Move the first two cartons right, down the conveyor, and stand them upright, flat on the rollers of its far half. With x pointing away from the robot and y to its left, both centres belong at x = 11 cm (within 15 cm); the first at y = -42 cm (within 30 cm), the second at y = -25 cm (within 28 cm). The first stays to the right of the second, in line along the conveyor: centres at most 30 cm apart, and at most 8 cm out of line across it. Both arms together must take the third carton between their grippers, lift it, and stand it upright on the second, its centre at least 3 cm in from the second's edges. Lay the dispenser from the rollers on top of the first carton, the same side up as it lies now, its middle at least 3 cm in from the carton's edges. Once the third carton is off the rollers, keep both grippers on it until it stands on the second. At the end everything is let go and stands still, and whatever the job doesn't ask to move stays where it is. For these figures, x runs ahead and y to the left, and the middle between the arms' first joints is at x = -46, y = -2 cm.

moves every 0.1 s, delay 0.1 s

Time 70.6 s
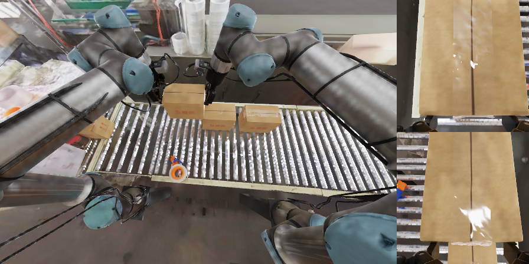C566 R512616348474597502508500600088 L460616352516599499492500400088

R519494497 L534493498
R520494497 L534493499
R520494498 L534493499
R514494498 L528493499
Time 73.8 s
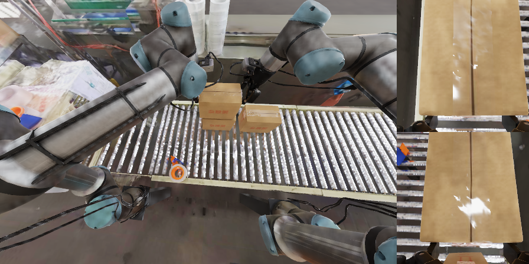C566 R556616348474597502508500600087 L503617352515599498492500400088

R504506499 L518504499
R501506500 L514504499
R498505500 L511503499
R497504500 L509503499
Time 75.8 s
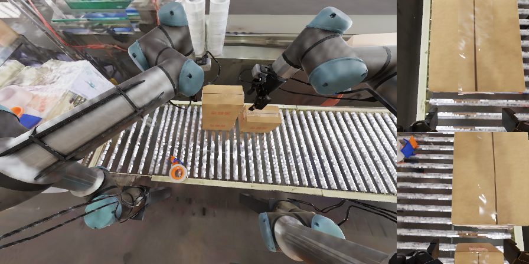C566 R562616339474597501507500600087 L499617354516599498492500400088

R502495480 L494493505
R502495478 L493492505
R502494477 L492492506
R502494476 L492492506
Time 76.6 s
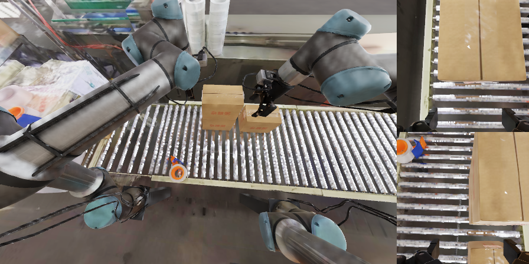C566 R563614328474597501507500600087 L496614357516599498492500400088

R502496481 L494493505
R502495480 L494493505
R502495478 L493493505
R502494477 L493493506
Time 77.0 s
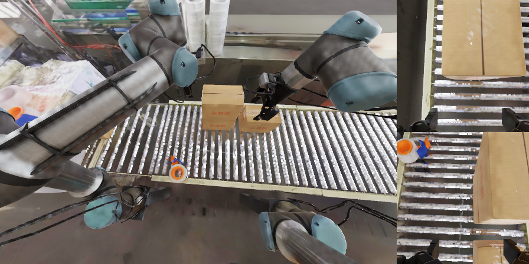C566 R563612324474597501507500600087 L494613358516599498492500400088

R502494476 L493493506
R502494475 L493493506
R502494475 L492493506
R502495476 L492494506
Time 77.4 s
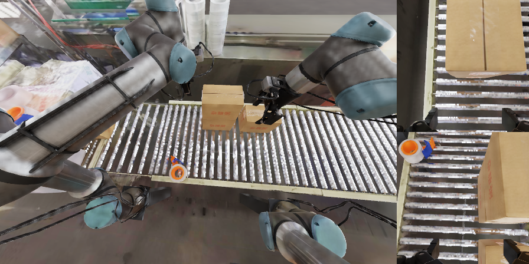C566 R564611317474597502507500600087 L492611359516599498492500400088

R502496481 L494495505
R502496482 L494495505
R502496483 L495495505
R502496483 L495495505
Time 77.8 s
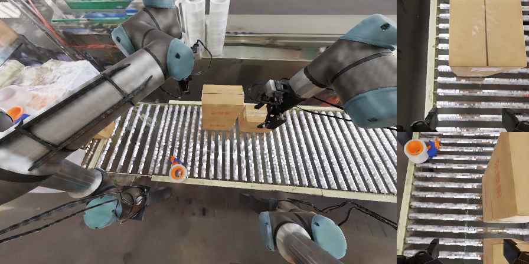C566 R564610313474597502507500600087 L491610360516599498492500400088

R502496483 L495495505
R502497484 L495496504
R501497485 L496496504
R501497487 L496496503
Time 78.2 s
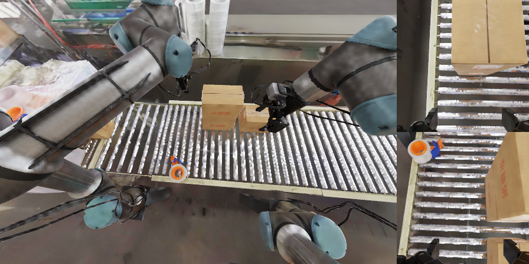C566 R564609309474597502507500600087 L490609361516599498492500400088

R501497488 L497496503
R501498489 L497497503
R501498490 L497497503
R501498491 L497497503
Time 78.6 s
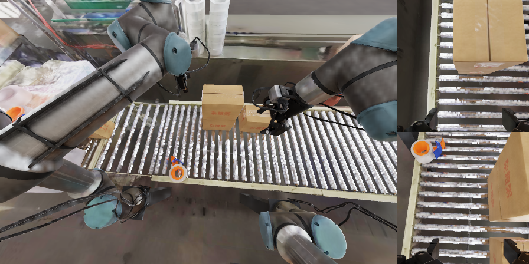C566 R565608306474597502507500600087 L489609362516599498492500400088

R501499492 L498497503
R501499493 L498497502
R501499493 L498498502
R501499494 L498498502
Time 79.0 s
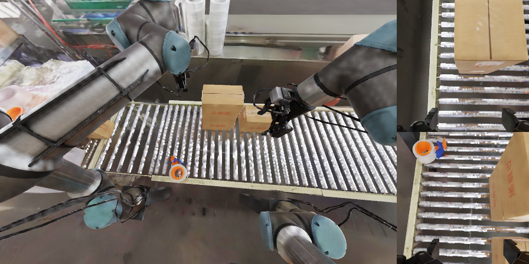C566 R565608304474597502507500600087 L488608362516599498492500400088

R501499494 L498498502
R501499494 L499498502
R501499495 L499498502
R501499495 L499498502
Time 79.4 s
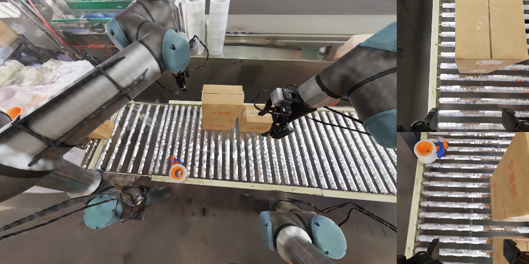C566 R565607303474597502507500600087 L488608363516599498492500400088

R501499495 L499498501
R500499495 L499498501
R500499495 L499499501
R500500495 L499499501
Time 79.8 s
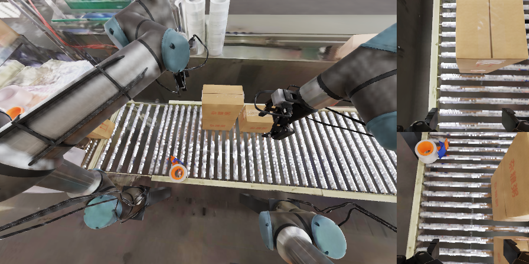C566 R565607302474597502507500600087 L488607363516599499492500400088

R500500495 L499499501
R501500495 L499499501
R501500496
R501500497
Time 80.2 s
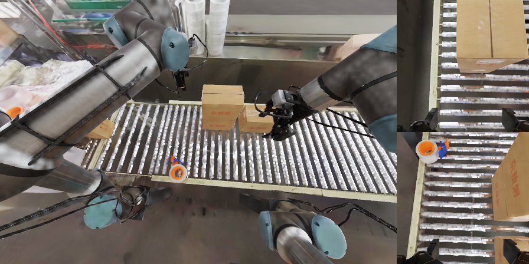C566 R565607301474597502507500600087 L487607363516599499492500400088

hold
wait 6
R496501502501498500500
R485506507502491498500
R468513513503479497500
